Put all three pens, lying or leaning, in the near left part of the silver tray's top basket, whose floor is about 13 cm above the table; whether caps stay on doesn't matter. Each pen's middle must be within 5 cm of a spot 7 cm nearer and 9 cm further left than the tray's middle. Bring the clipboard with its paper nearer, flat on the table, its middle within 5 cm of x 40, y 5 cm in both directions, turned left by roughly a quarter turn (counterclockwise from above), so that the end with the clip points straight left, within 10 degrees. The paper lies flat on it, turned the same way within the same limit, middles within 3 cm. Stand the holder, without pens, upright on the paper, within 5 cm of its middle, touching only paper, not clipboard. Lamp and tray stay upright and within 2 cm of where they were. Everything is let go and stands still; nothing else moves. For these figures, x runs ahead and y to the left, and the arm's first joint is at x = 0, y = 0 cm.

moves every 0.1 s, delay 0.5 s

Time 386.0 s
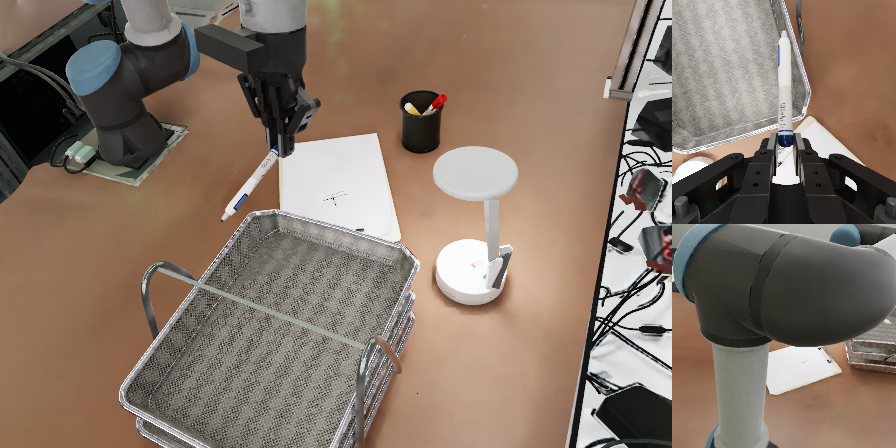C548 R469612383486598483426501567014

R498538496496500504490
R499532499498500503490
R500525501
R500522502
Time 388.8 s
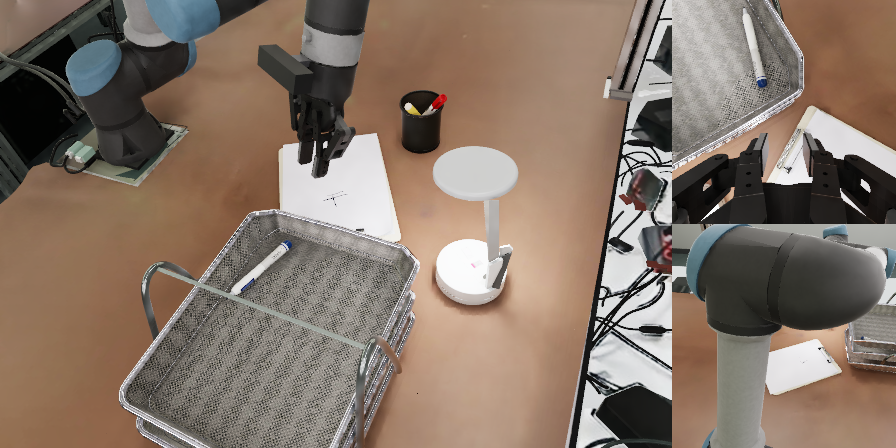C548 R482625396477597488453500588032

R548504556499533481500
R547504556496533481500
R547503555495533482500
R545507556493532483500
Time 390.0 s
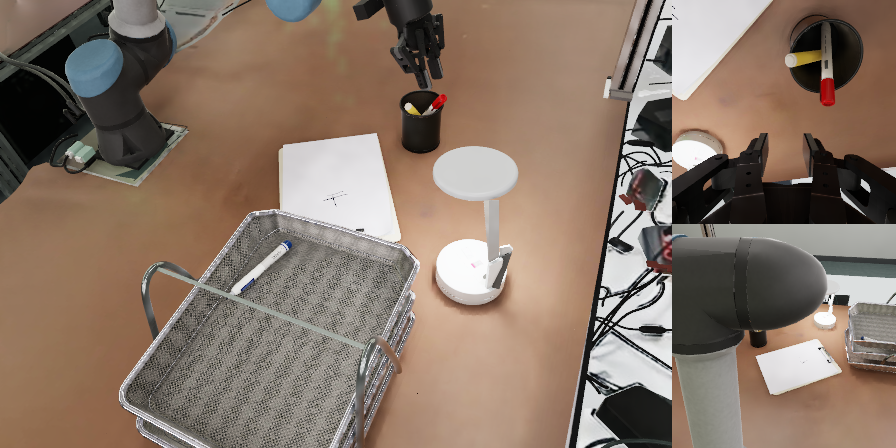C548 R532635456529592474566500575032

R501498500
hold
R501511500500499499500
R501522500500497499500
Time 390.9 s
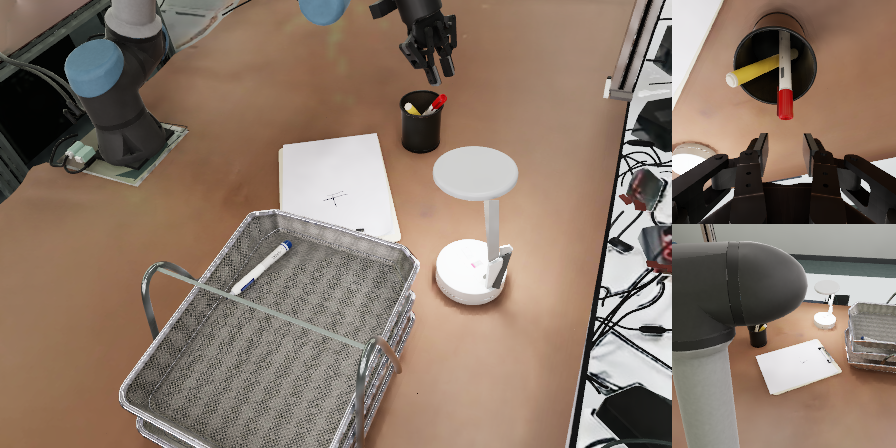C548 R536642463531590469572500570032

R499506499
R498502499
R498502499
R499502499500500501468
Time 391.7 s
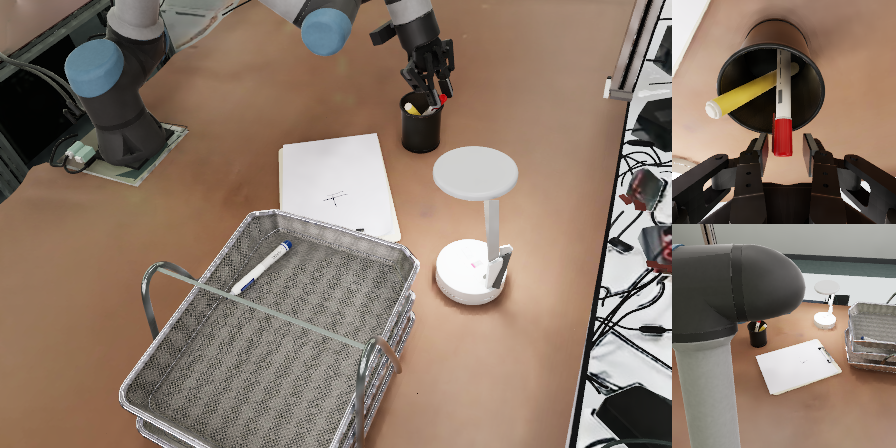C548 R536652464532590470569500572032

R499500500500500501484
hold
hold
hold
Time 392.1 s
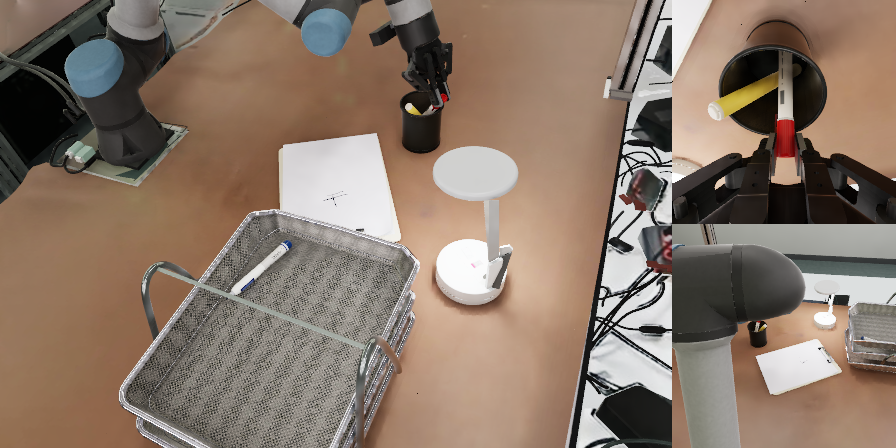C548 R536652464532590470569500572016

hold
hold
hold
hold
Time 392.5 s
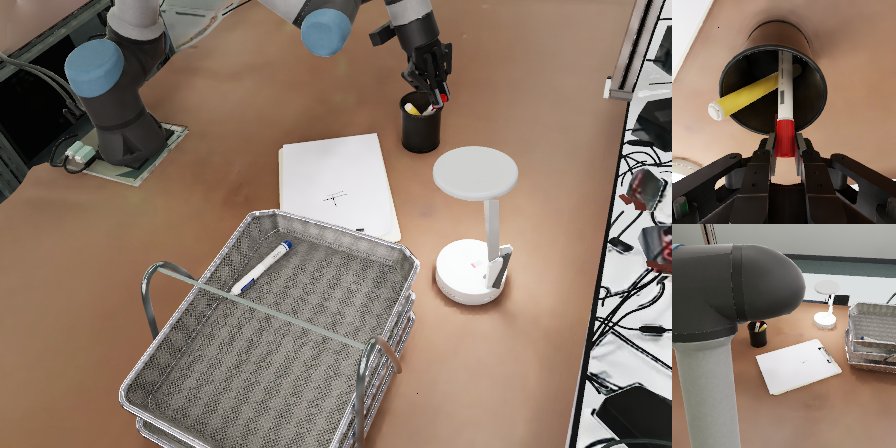C548 R536652464531590470569500572016

hold
R504490496
R508480492
R513466488
R514459487501500500490
R514450488504500503490
R512446489506500505490
R503442485509496509490
R494442480511492512490
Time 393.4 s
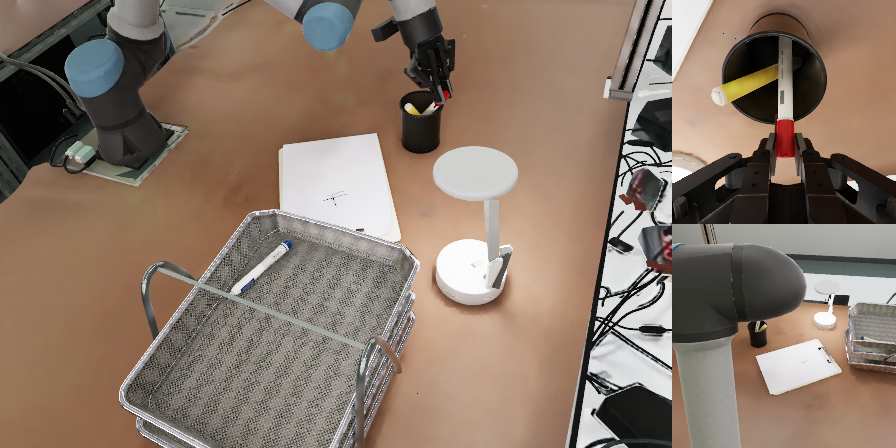C548 R538647461531590470569501572016

R477455464510481512490
R467468452508473510490
R457482442505467507490
R457485442503467507490
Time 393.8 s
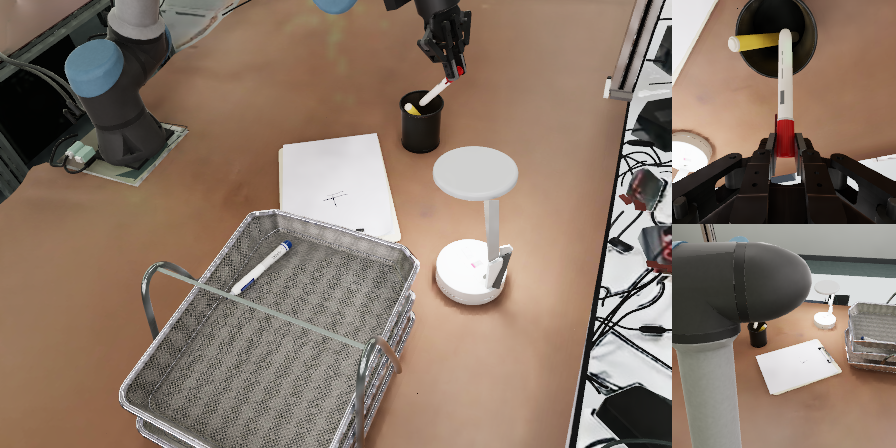C548 R542630457525594476568501573016

R456489442502467507490
R456489442502467507490
R456489442501468507490
R455488442500467507490
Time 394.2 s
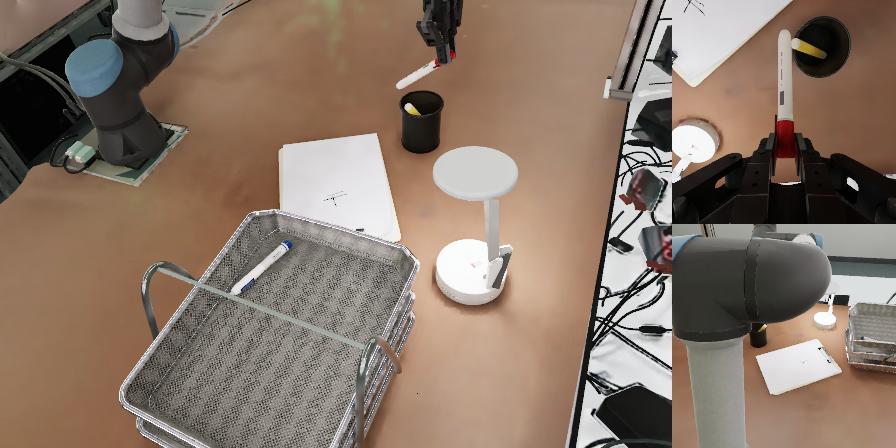C548 R531617442514599493544500590016

R456488441498467508490
R456488441498467508490
R456488441497467507490
R456489441497467507490
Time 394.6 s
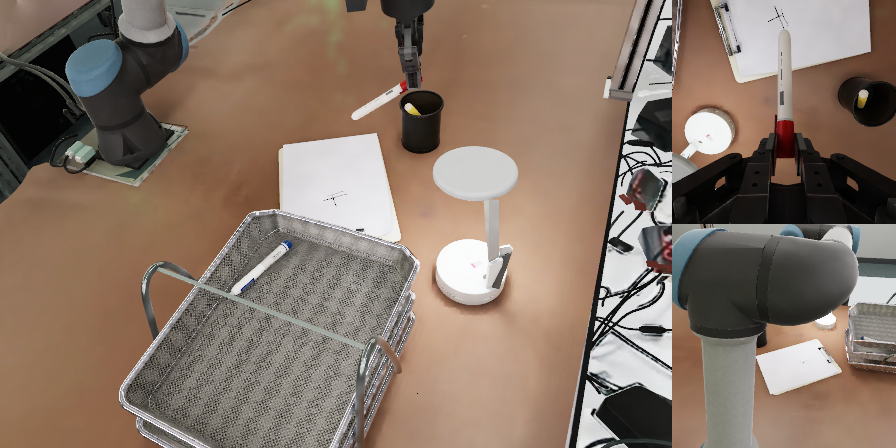C548 R515614421506600501504499600016

R458490443496469506490
R461490446495471505490
R469492459496477504490
R477494469496483503490
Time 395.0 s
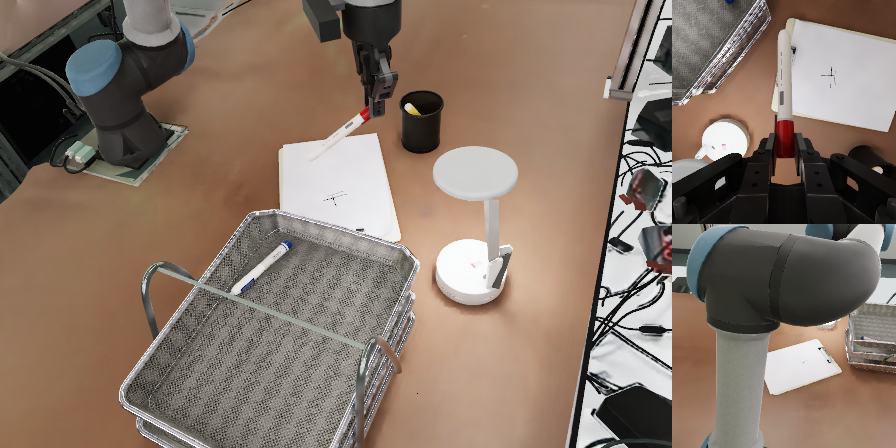C548 R498611400496600499463499593016

R489496485498492501490
R496497493499497500490
R500498499
R500498499
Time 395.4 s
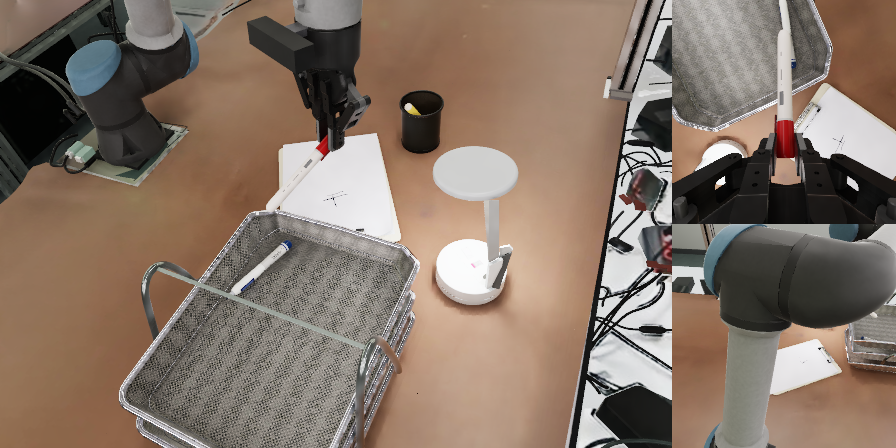C548 R484608381490599492431499573016

hold
hold
hold
R498510496497500502490
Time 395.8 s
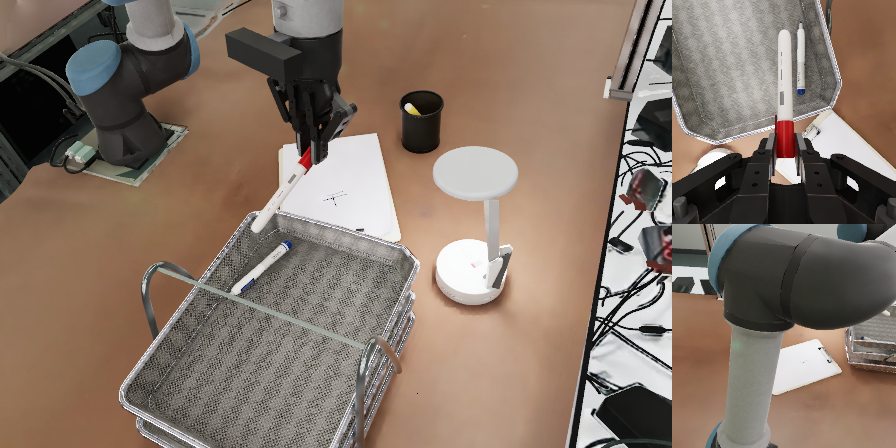C548 R481607378489599490426499568016

R495520493494500504490
R492538489490500508490
R490549487489500510490
R491553488489500510490
R493549490491499509490
R495544494493499507490
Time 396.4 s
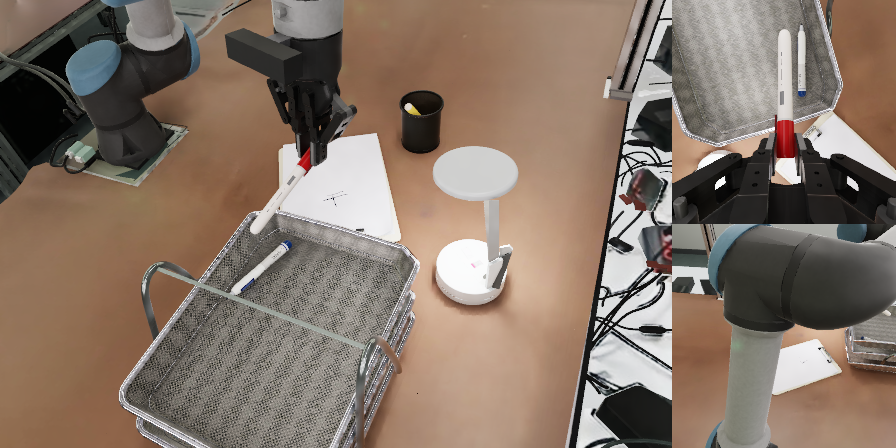C548 R480610376487598486427500568016

R496544495495500506490
R497537497496500504490
R499531499498500503490
R500523501
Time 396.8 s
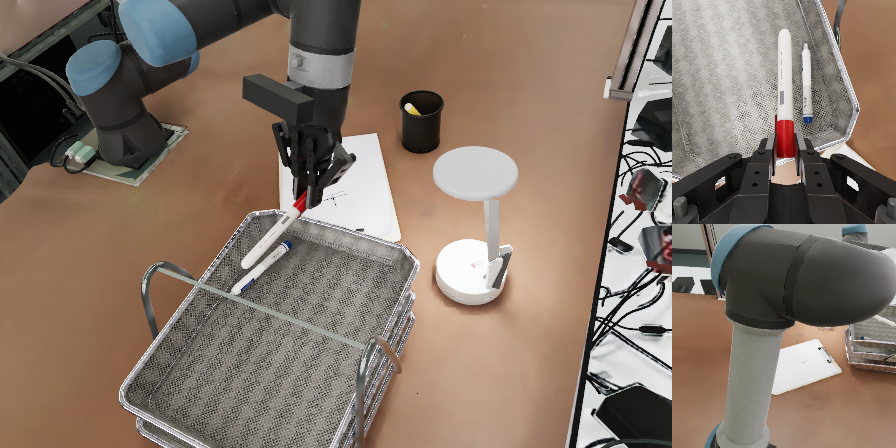C548 R477626371476593473427501568016

R501521501
R501513501
R500508502
R500503502
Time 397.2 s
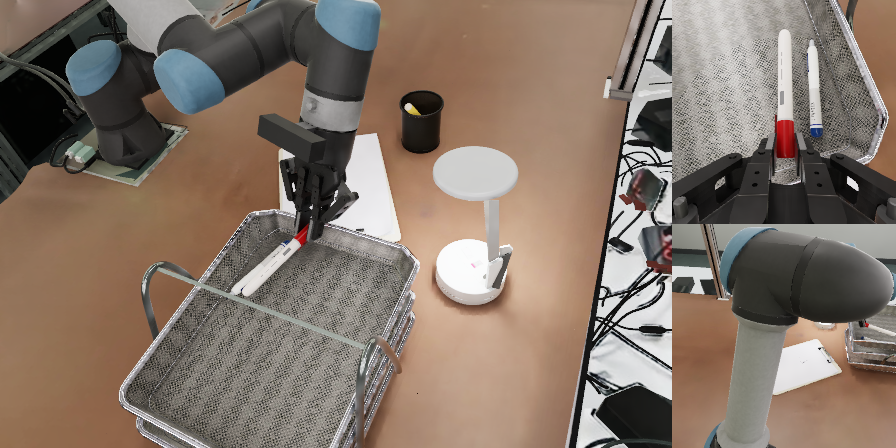C548 R475639369471590468426501568016

R500503502
R501502501500500500514
R501502501500500500509
R500501501500500500509
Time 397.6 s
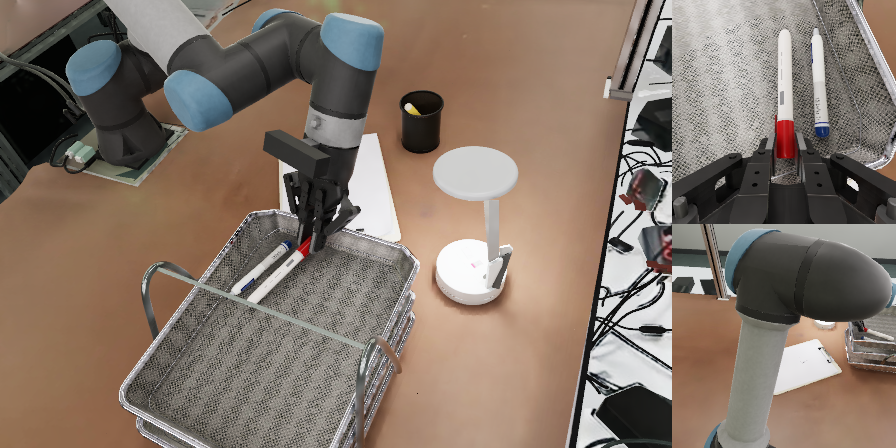C548 R476643369471590468426500568016

hold
hold
hold
hold
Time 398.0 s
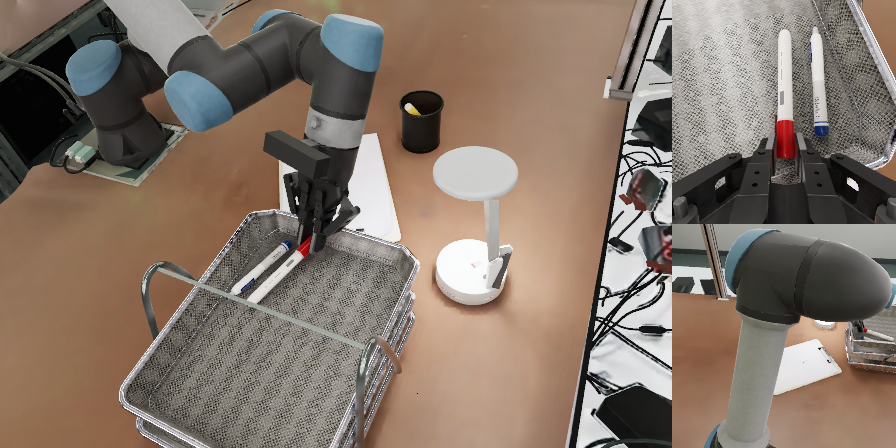C548 R476644370471590468426500568022

R502488503
R503476506
R508457516501494499500
R512447524502489498500
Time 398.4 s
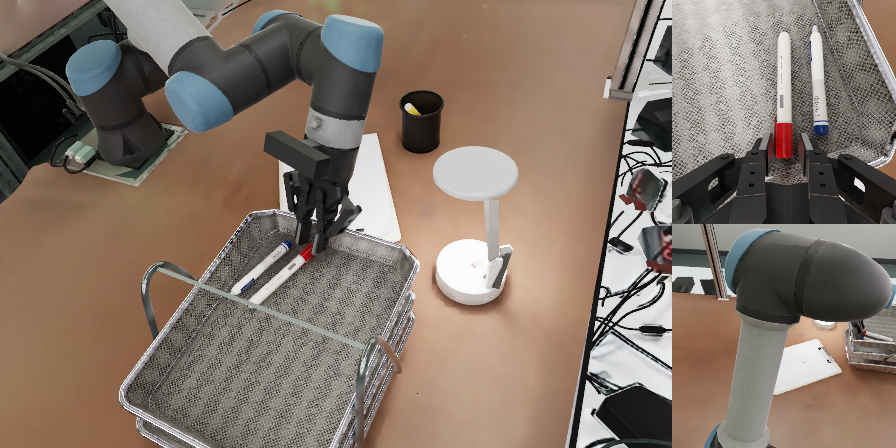C548 R475644370471590468426500568025

R518453535506477496505
R522467540508468494505
R522486542511461494505
R521494540511461495500
R520501538512462498500
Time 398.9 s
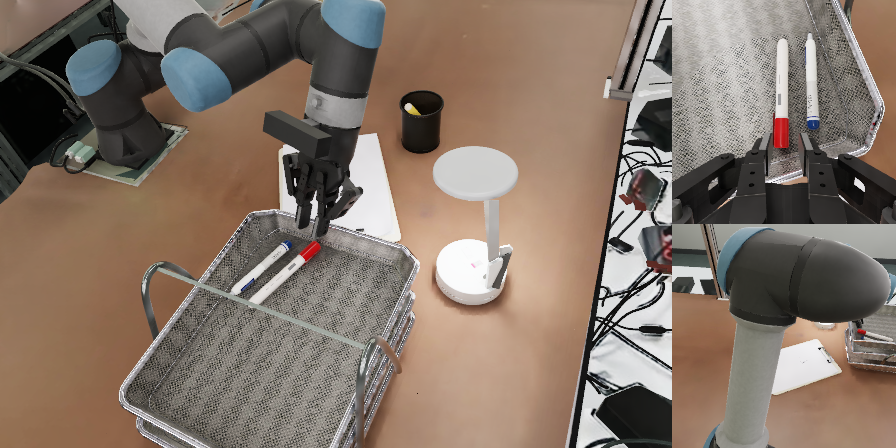C548 R478633375473591468422499563025

R520502538512462499500
R519502539512461501500
R518502540512461501500
R518502539511461503500
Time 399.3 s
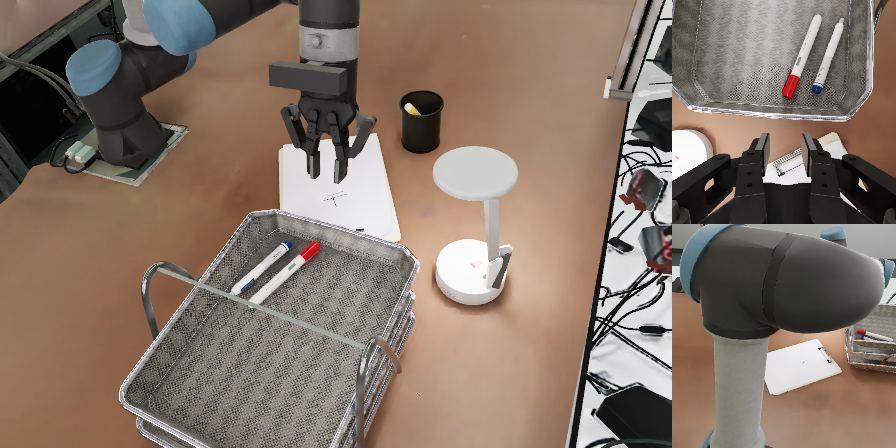C548 R485625389493596472403500524030

R519502538511462504500
R519502538510461506500
R519503538510462507500
R518503538509461509500
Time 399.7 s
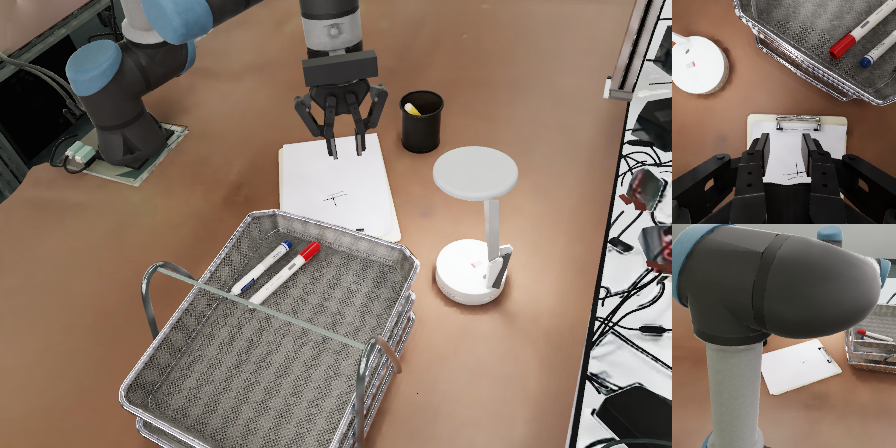C548 R493627403503599486403499476030

R518503538508462509500
R518503538506461510500
R519503537505462511500
R519504537503461512500
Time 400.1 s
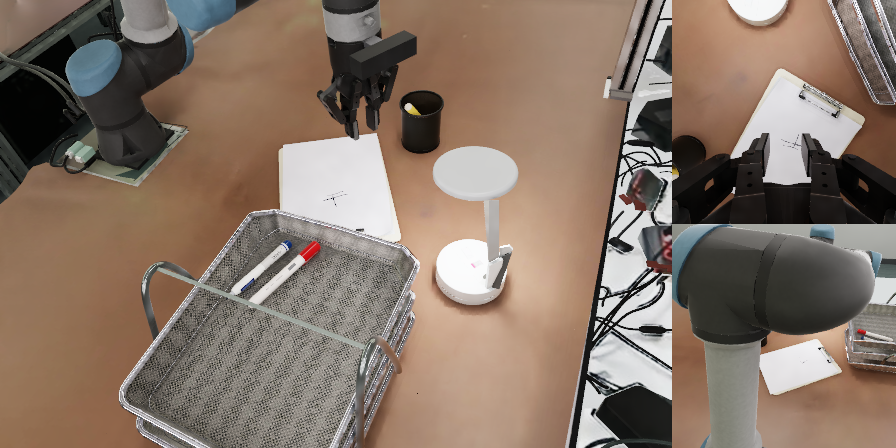C548 R499628417499600501426500433030

R519505537502461512500
R519508539501461512500
R520509541500462512500
R521513544498463512500
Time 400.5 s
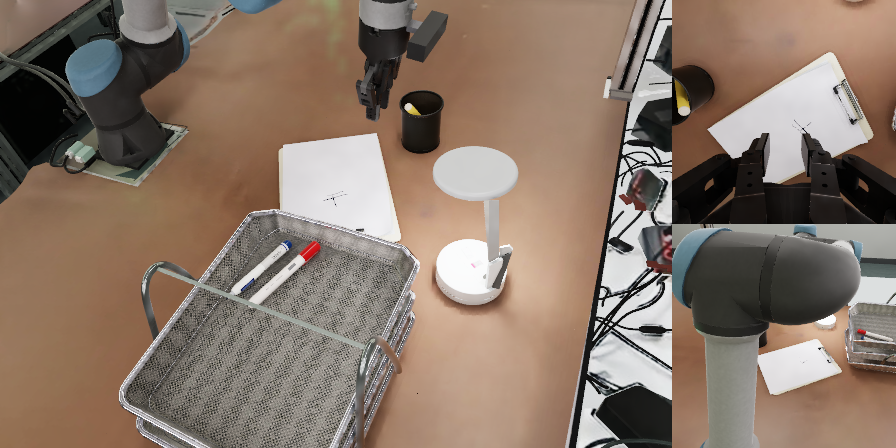C548 R505629431484599505466500406030

R523517546496463511500
R519517538496471508500
R515516530497480505500
R508508515499491502500
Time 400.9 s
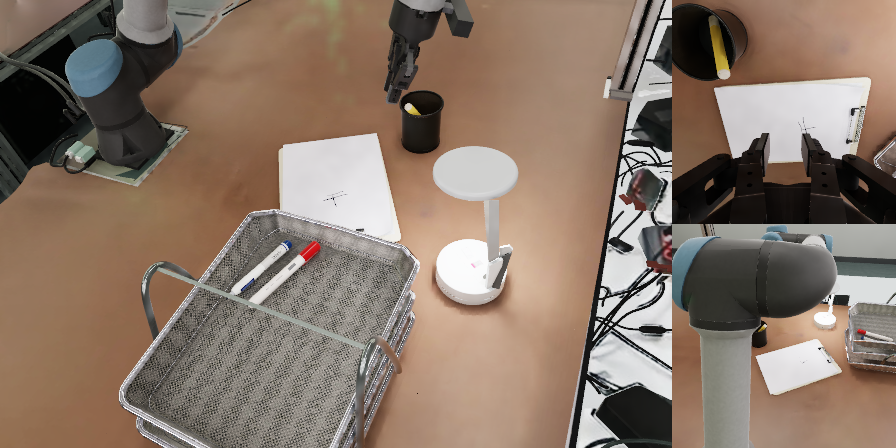C548 R512632445469595496514500401030

R504504506500496501500
hold
hold
hold
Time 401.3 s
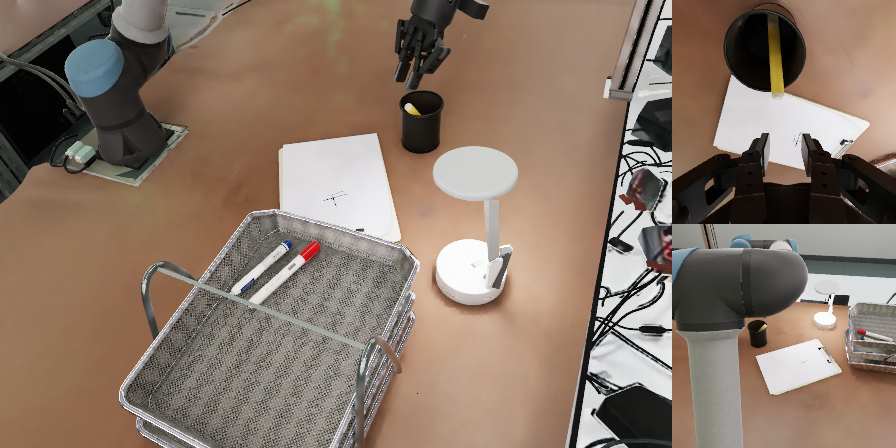C548 R519638459463590478550500413030

hold
R501512499
R500524499500498500500
R500531498
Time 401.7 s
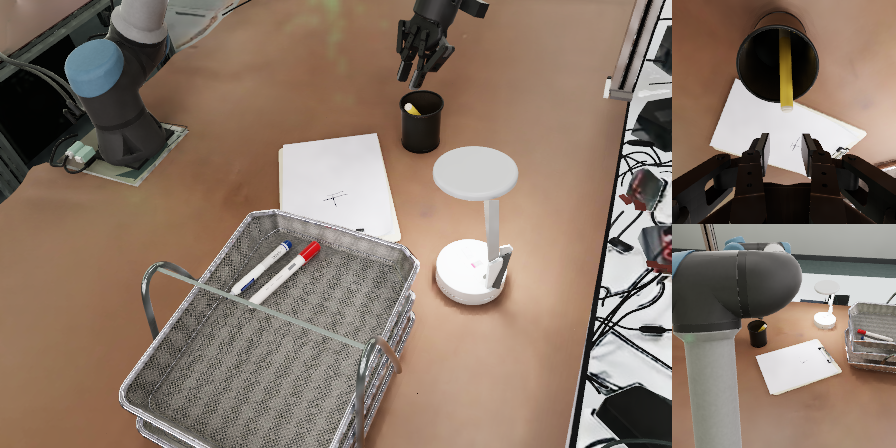C548 R520639461463590477553500415030

R499529498500497500500
R500524499
R499521500
R499512500
R499506500
hold
